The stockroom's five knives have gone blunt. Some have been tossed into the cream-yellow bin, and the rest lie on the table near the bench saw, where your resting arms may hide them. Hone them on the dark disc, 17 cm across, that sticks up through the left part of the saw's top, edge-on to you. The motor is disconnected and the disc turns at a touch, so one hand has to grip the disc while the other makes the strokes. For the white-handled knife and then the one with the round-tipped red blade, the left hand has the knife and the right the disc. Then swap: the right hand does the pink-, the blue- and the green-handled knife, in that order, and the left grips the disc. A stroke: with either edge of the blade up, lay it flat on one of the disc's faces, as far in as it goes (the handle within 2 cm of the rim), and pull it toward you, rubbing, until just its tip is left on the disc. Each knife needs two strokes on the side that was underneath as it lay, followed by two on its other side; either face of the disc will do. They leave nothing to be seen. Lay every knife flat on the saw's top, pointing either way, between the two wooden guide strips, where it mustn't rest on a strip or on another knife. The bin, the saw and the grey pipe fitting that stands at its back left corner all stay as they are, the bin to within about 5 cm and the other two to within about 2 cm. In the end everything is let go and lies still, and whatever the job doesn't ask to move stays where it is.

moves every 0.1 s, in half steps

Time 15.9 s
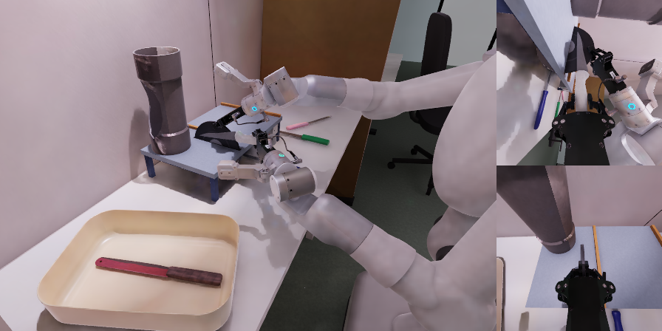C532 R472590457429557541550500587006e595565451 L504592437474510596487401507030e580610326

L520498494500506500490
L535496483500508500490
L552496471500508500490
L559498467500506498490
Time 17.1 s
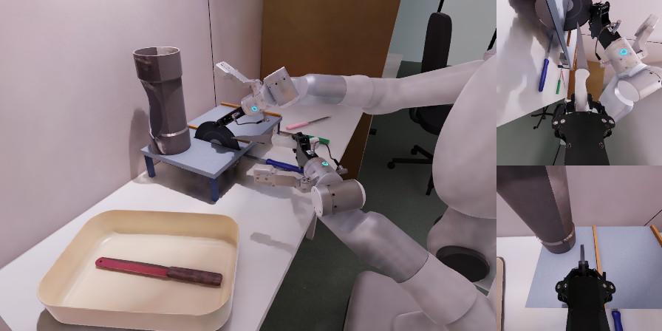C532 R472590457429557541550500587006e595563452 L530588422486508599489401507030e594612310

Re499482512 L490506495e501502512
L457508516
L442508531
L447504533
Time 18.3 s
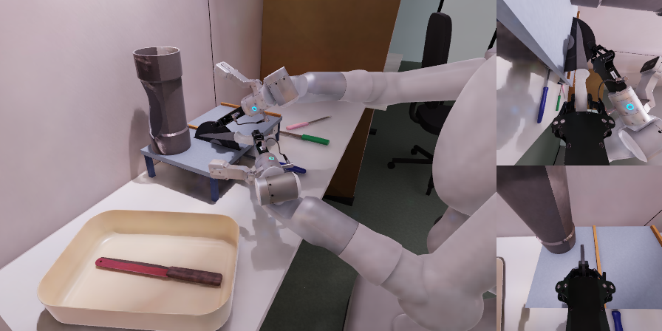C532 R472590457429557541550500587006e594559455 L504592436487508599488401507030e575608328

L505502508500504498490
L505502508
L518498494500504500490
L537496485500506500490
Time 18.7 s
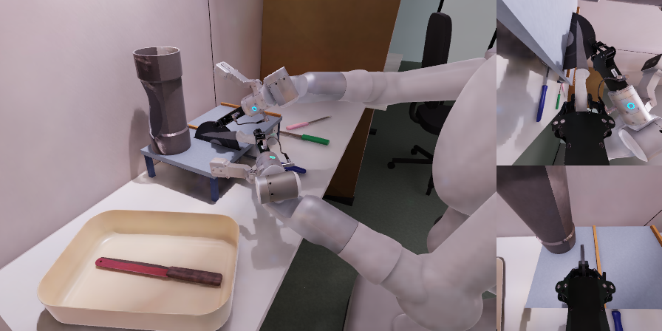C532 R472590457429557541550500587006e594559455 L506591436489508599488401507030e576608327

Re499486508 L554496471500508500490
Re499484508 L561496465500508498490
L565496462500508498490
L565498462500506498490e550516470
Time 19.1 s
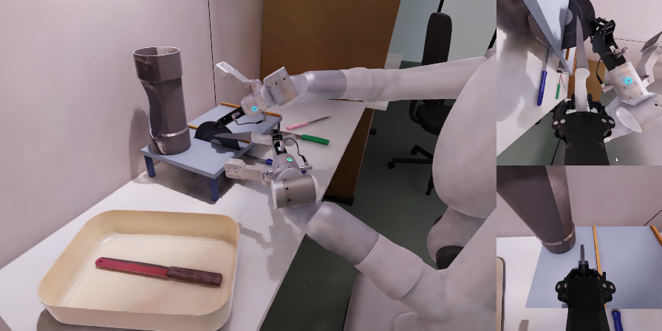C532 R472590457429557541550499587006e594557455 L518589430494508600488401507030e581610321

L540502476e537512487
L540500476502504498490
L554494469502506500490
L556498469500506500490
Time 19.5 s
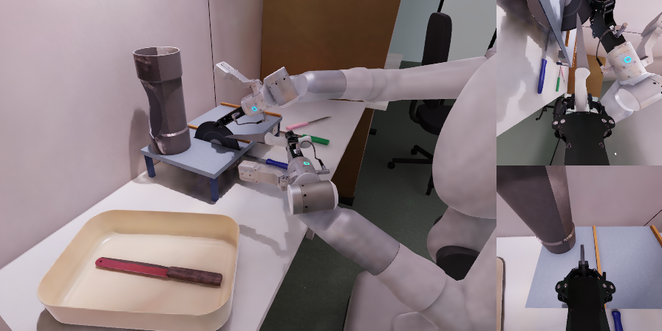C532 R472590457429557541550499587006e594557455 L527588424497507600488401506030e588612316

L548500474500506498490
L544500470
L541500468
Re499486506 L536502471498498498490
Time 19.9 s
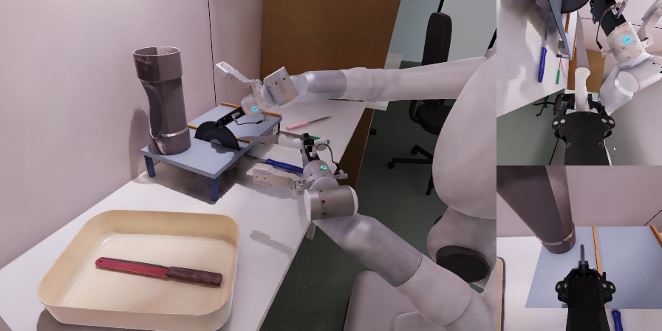C532 R472590457429557541550500587006e594557455 L535586419499507600488401506030e594612310

Re499484506 L528502475
L517502484
L510504501
L509504511
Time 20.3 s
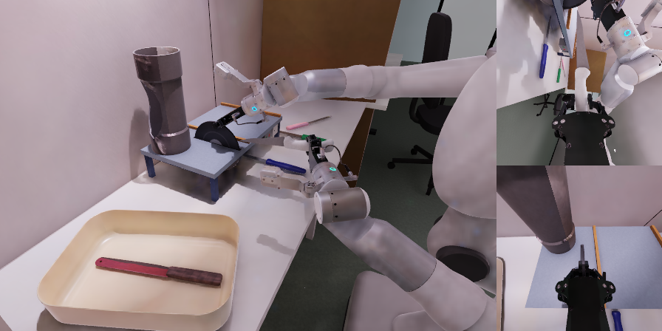C532 R472590457429557541550499587006e594556456 L538586417499507600488401507030e597613308

L511502515
L511500515
L511500515
L509500515
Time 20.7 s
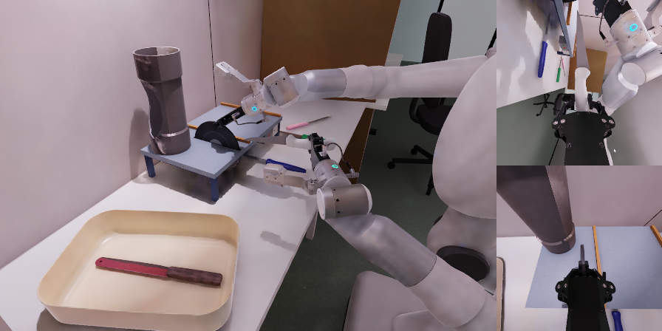C532 R472590457429557541550499587006e594556456 L540587420499508600488401507030e598613310

L507500511
L505500508
L502500504
hold
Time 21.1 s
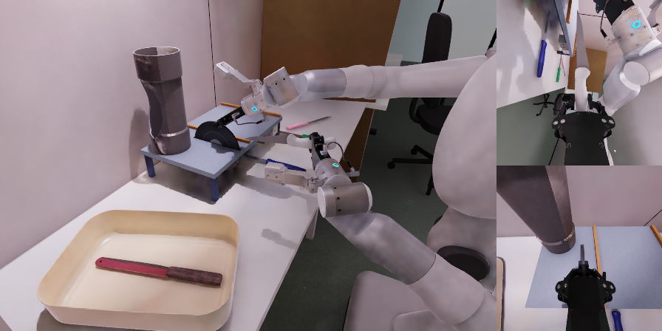C532 R472590457429557541550499587006e594556456 L541587421499508600488401507030e598613311

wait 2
L475504516
L450508530
L444506531
L445504533
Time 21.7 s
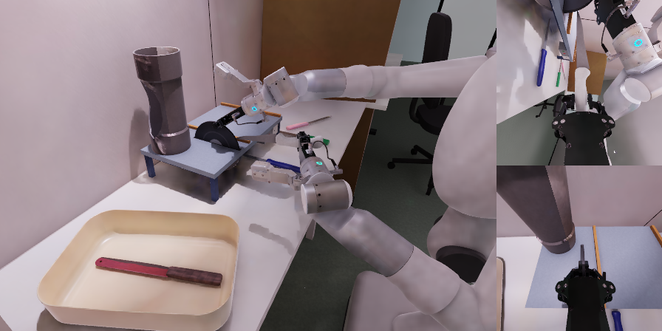C532 R472590457429557541550499587006e594556456 L532589426499508600487401507030e591613316

L439506535
L445504533
L445504533
L441506535
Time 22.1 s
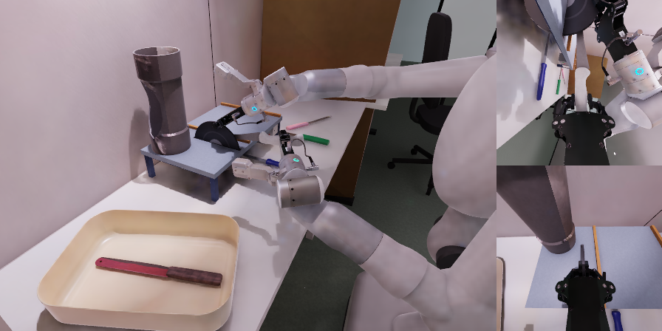C532 R472590457429557541550499587006e594556456 L521590433499508600487401507030e582611323

L445504533
L445504533
L441506535
L445504533
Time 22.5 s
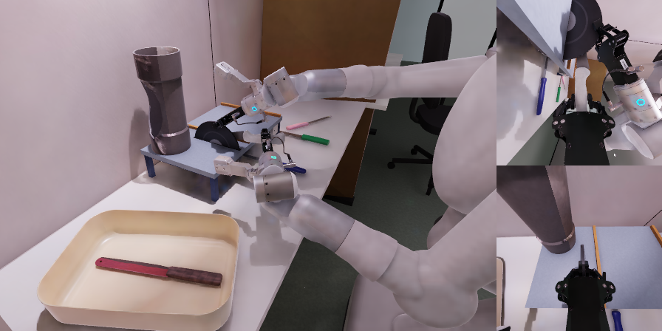C532 R472590457429557541550499587006e594556456 L509592439499508600487401507030e574607330

L469498517502496502490
L488498503
L497500494500494500490e505504486
L495502492498492500490e505504484
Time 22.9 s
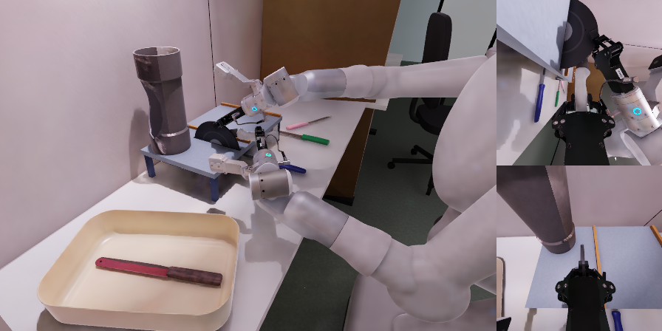C532 R472590457429557541550499587006e594556456 L506591441495507600488401506030e573606331

L517502482498492500490
L530500475498490500490
L547500466498490500490
L557500461498492500490
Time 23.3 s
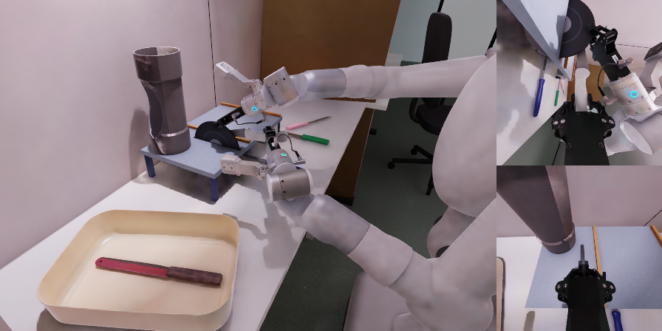C532 R472590457429557541550499587006e594556456 L513590436489507599488401506030e580610326

L561500459498492500490
L563500458498492498490
L538504473
L538504473498496500490
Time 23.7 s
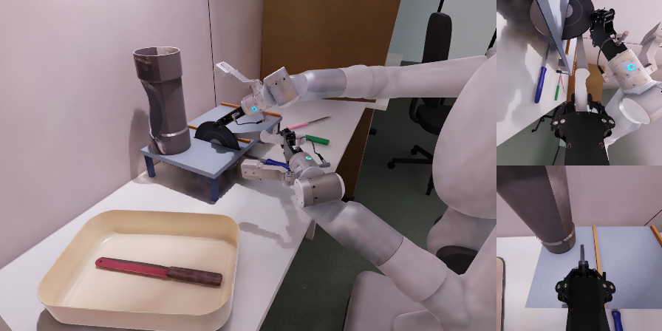C532 R472590457429557541550499587006e594555456 L524588430485508599488401506030e591613320

L547498466498494500490
L551498463498494500490
Re500498502 L528504479e525500466
L523504482496494498490
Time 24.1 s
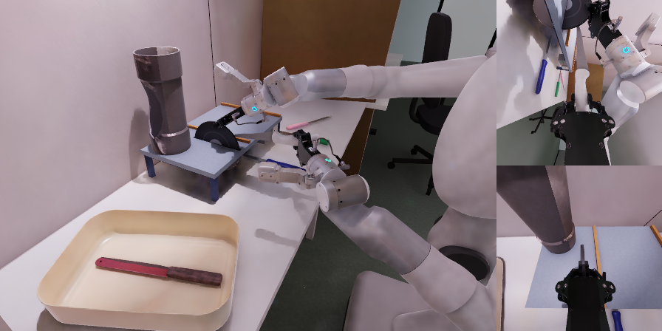C532 R472590457429557541550499587006e594555456 L531587425481508598488401506030e598614315

L510506495
L499508512
L466510527
L445508535
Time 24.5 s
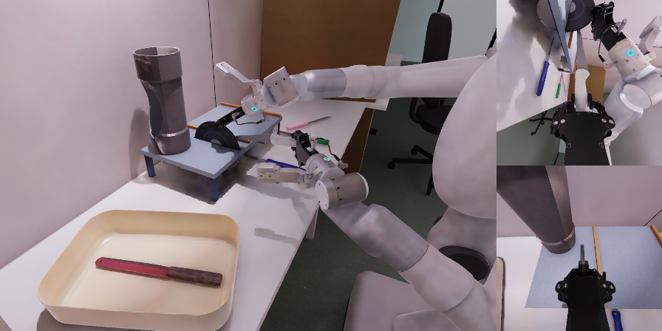C532 R472590457429557541550499587006e594555456 L528589428480510598487401507030e597614316

L446506531
L447504533
L441506535
L446506531
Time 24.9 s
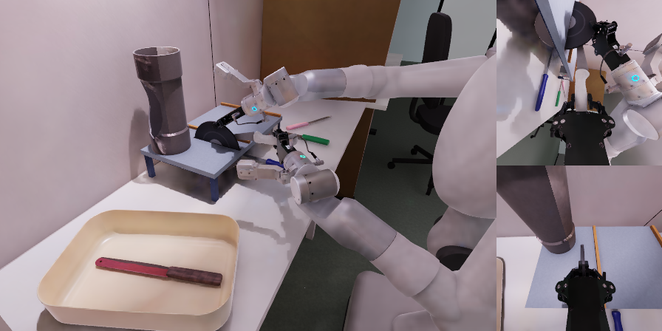C532 R472590457429557541550499587006e594555456 L517591434480510598487401507030e587612323

L447504533
L443508535
L446504531
L471500515e470488503
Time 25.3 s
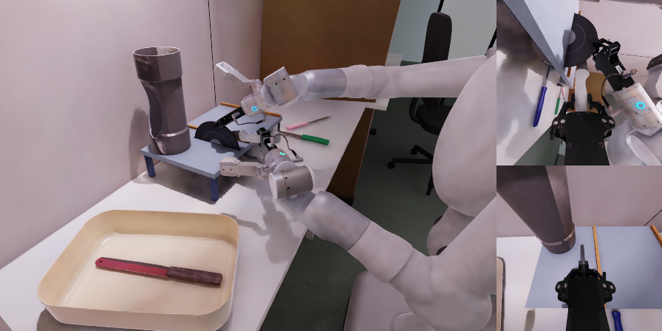C532 R472590457429557541550499587006e594555456 L507592440480509598487401507030e579610329

L490498501500498502490e487496489
L495502492500496502490
L497502492500494500490
L513502485498490500490
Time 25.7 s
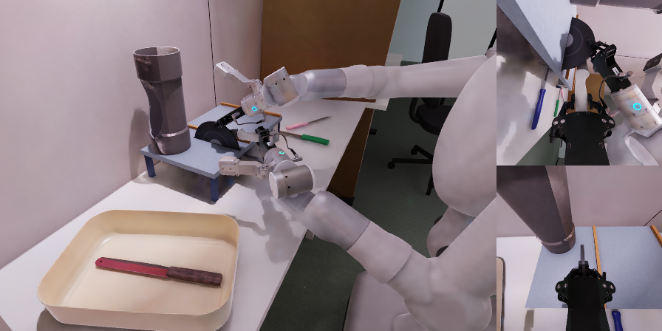C532 R472590457429557541550499587006e594555456 L506591440477509597488401506030e580610327

L530500477498488500490
L550498470498492498490
L557498463498494498490e552516457
L561496459498492500490e556512451
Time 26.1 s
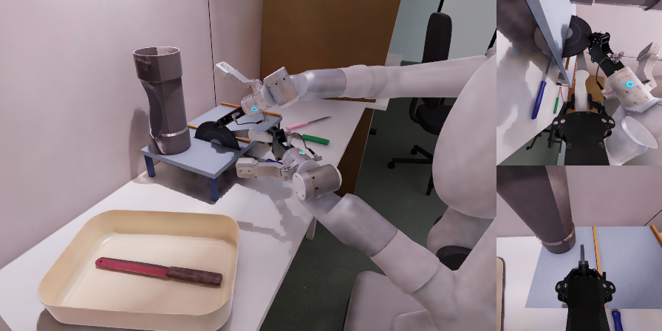C532 R472590457429557541550499587006e594555456 L515589434471509595488401506030e589613322

L565500458498492500490
L542504474
L540506474498498498490
L547500468498496500490
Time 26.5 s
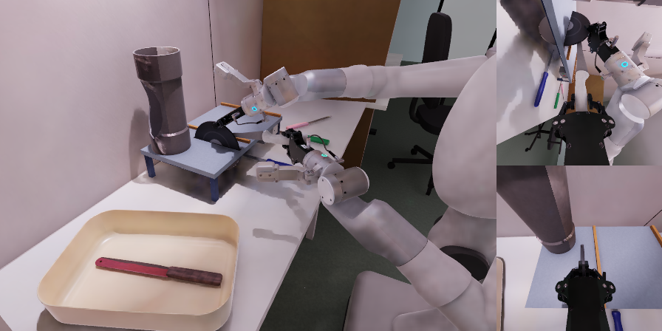C532 R472590457429557541550499587006e594555456 L525588428468509594489401506030e597614315

L538502477
Re500498502 L513506489e508498481
L517502486498496498490
L530498479498494500490
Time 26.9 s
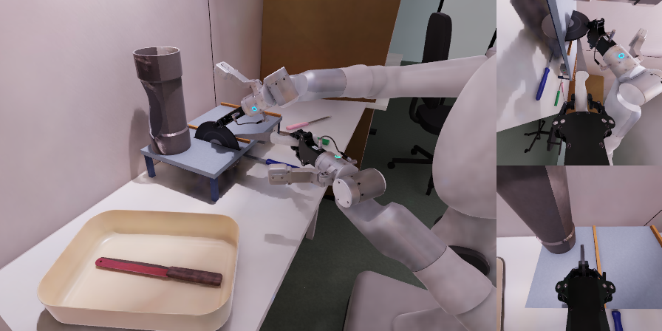C532 R472590457429557541550499587006e594555456 L530587425465510593488401506030e602614311

L527502484
L523504488
L523502488
L525500490
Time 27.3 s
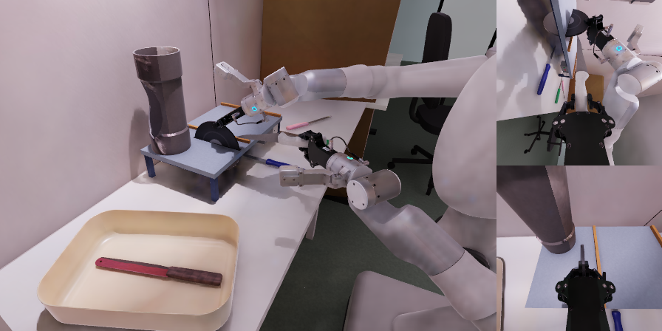C532 R472590457429557541550499587006e594555456 L535587423464510593488401506030e607613308

L521502492
L519502492498502498490
L517502492
L515502493
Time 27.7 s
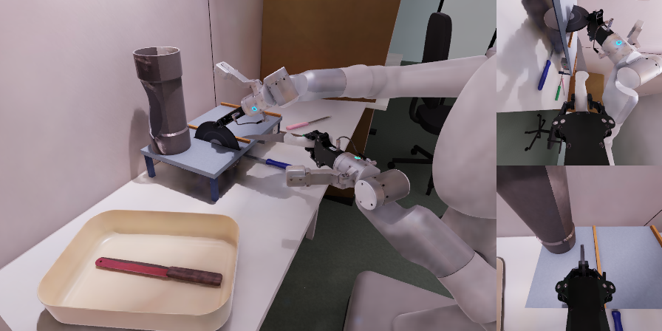C532 R472590457429557541550499587006e594555456 L538586422465510593488401506030e609613307

L513502493500502500490
L513504493
L508502495
L502502498
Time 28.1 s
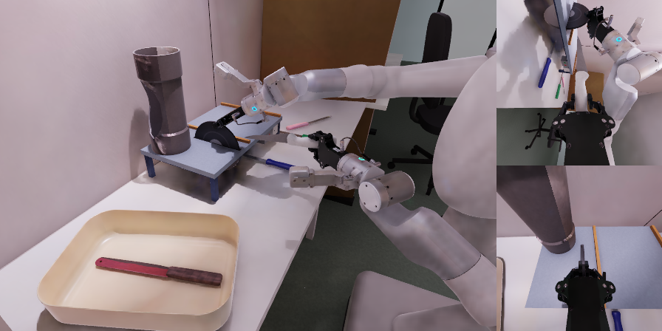C532 R472590457429557541550499587006e594555456 L540586421466510594488401506030e610613305

hold
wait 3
R502500500498500500532 L496504522491506511490
R502500500498500500532 L492504549482510522490
R506488499500500500526 L481502564478512526490
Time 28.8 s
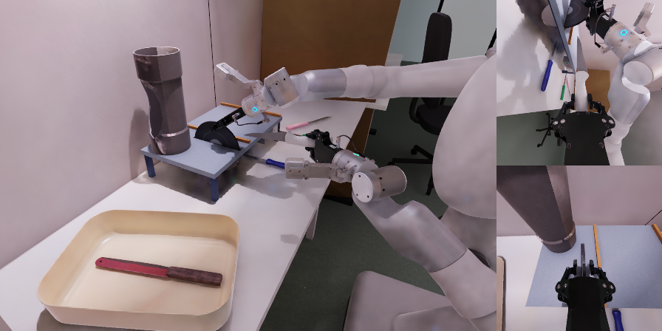C532 R473591456429558540549500587033e595555457 L539588427469516594497401516030e603613309

R510478497500502500508 L476500564478510526490
R522458496 L465502563476508526490
R532444495500500502500 L464502565476508526490
R543444514 L459502562478506526490
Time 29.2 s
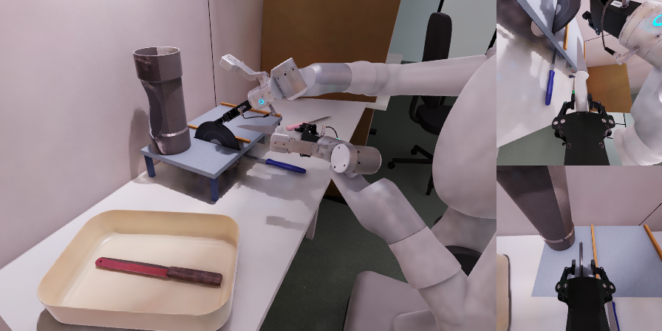C532 R478584455430558541550499587037e597555461 L532590439470527592516407532030e587612319

R553454528498498504500 L463502559478506524490
R541470529 L475500540485504515490
R541482533e532490549 L477498538487504515490
R549482538e541488555 L471506541483504518490
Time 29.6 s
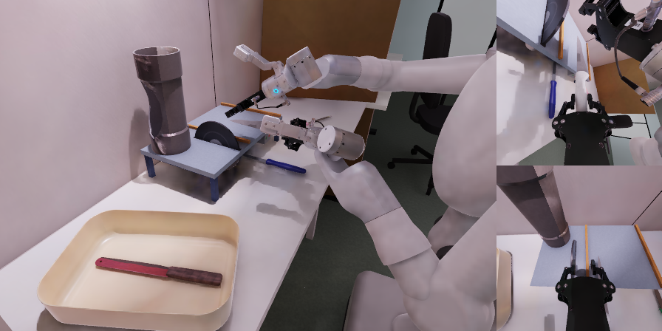C532 R487580460429558539548501587037e603554471 L526592447469534589529414543030e577608327

R551476550 L471504541483504516490
R550478546 L471502541483504516490
R554480545 L470504545481506518490
R552484544 L471502541483506516490e450464530
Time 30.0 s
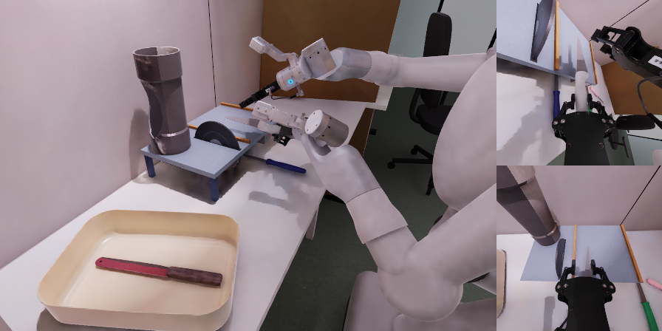C532 R497576469428558540549501587037e613554481 L520593455468542585539424552030e568603335

R552484544502502500500e548480542 L469500541483504518490e448458531
R556482545e552476544 L464504543480506520490
R544478542 L469502537483506516490
R533484529 L468498543483506518490
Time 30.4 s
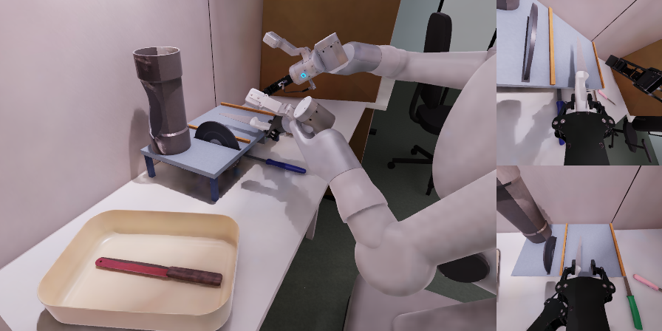C532 R507574476429558540549500587037e621551488 L513595462466549580549437560030e560595341

R528486522 L460504552478508522490
R518490517e519476514 L466500547479508518490
R507494507e509470507 L471496537485506513490e467444533
R500490502 L478498528489504511490e472452523
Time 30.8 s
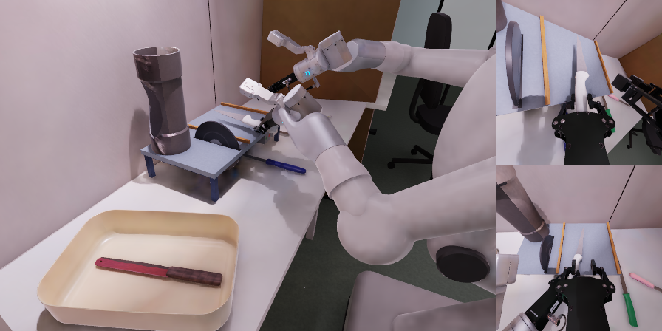C532 R509573478429558540549500587037e625548491 L507596470464555575559450564030e554585349

R500490502 L478498522489502511490
R500494500 L484502519491502509490
R500496500 L488508521493504509490
R500496500e502472504 L487510517493504507490
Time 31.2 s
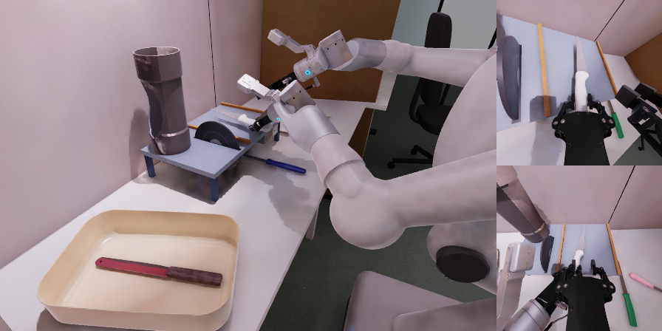C532 R509573478429558540549500587037e625547491 L504597474462557573562458566030e551580353

Re502468504 L487510515492502505490e487468511
R501492506 L489504513494502505490e487470509
L489504509495502506490
L493504507
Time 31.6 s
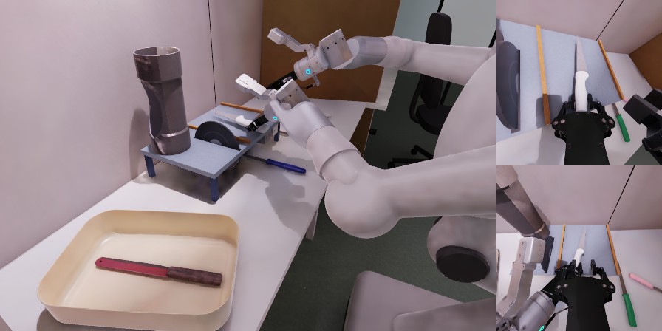C532 R509572478429557541549500587037e625544491 L501599476461559571564462567030e550575355

Re500474500 L499506506
Re500470500 L497506506
R500494502 L496510504e492484501
L497508506498500502490e490482499
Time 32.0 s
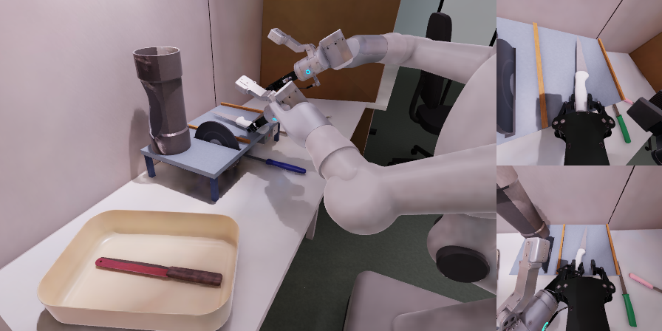C532 R509572478429557541549500587037e625541491 L501600477461559571565463567030e549574356

L492506501
Re500476500 L494504503
Re500476500 L500504504
R500496504
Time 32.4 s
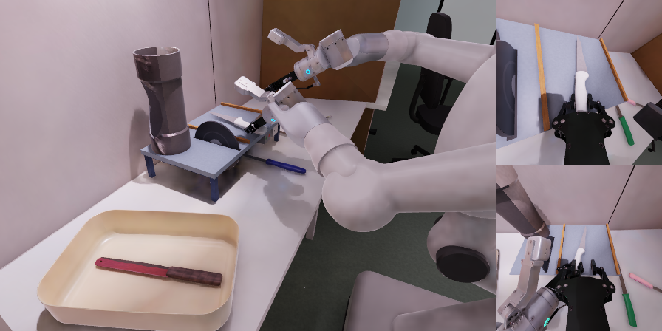C532 R509572478429557541549500587037e625539491 L500601477461559570565464567030e549572356

hold
hold
hold
hold
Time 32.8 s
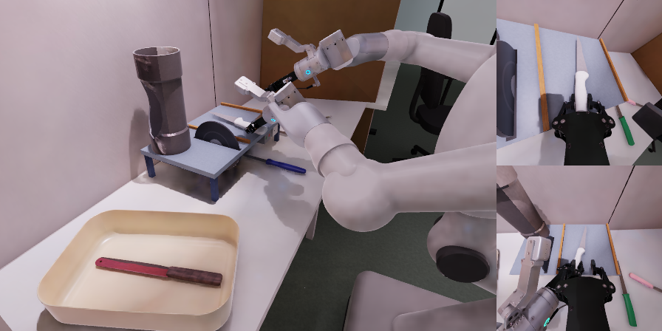C532 R509573478429557541549500587037e626539492 L500601478460559570565464567030e549572356

hold
hold
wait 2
L500500500500502500514
L500500500500502500507
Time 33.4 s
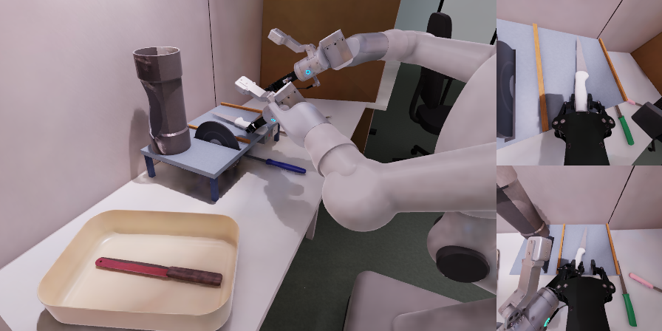C532 R509573478429557541549500587038e626538492 L501601478461559571565464566034e549572356

L498500498500500500506
L498504496
L498504496
L498504496
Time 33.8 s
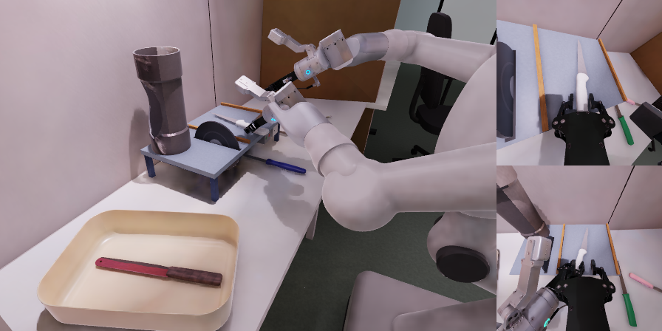C532 R509573478429557541549500587038e626538491 L500601478461559571565464566037e548572356

L501492494
L505482492
R489504491 L508468471498498498500
R476506482 L510462451498496498500
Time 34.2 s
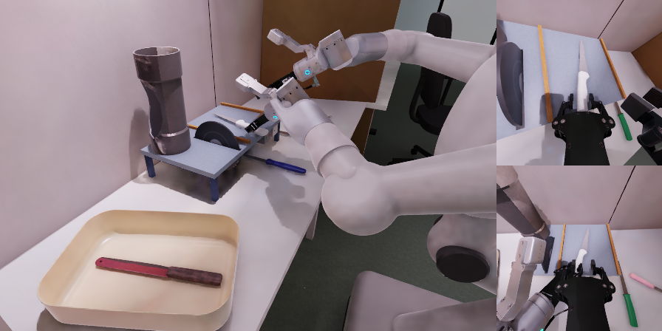C532 R508573477429557540549500587038e624538491 L501598473460561569564465568037e547573353

R463510471e460486475 L503472438498496500500
R457514468e453484470 L498490432496496500500e483510441
R453510464 L496498428496494498500e485508441
R451510462 L494498426496492500500
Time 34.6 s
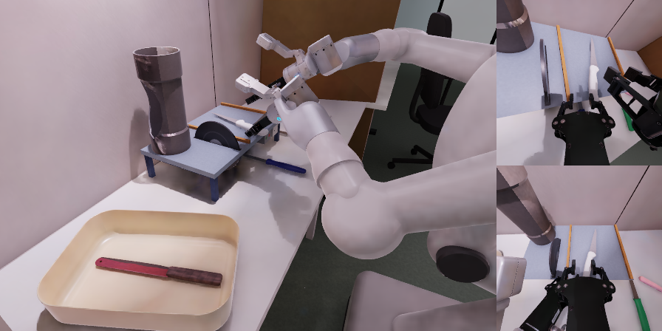C532 R500575471429557541549500587038e616536485 L501596459458563565561467572037e545575342

R450514460 L492500428496492500500
R448516458 L490502429496492500500
R468512473 L494500454
R468512473 L494500454498496500500
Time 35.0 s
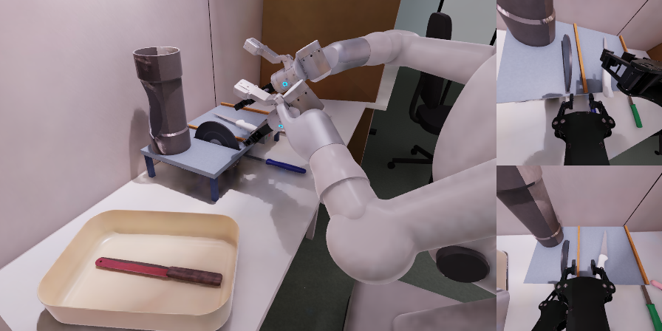C532 R491577464429557541549500587038e607537478 L499597447454565561558470576037e544577333

R457516472 L491500443496494498500
R450520458e457498450 L486502427494490501500
R470514475e473494466 L492500455496494500500
R470510483 L492500457498496500500
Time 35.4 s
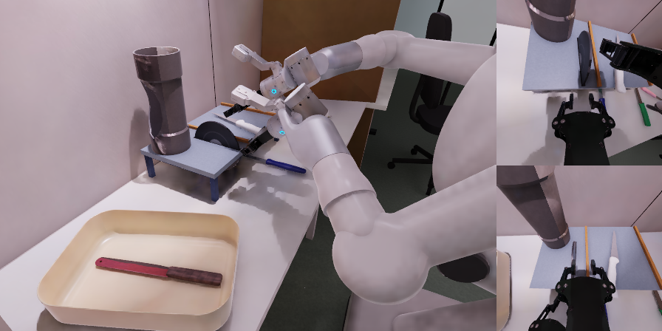C532 R484580459429557540549500587038e601537470 L497598435452568556554473580037e544578325

R462516483 L487500443496494502500
R458528474 L482504427494490503500
R474522482 L490502457498494500500e495484462
R481526494 L488500457498494500500e495480460
